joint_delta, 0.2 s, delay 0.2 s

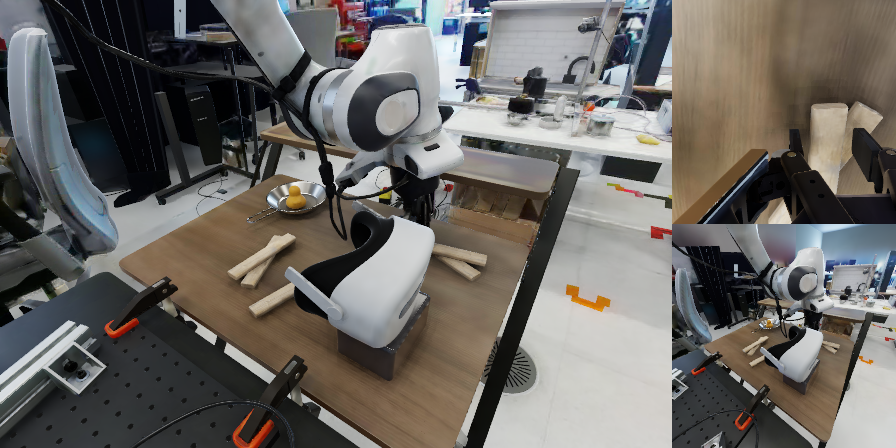R joints 5 49 -14 -98 10 153 67, 685 -118 25, 12 -12 -99, 98 19 9, 40. Camera 196 -318 404, 65 52 -55, 60 -80 -4

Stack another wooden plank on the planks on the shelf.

R500496502493499503496460
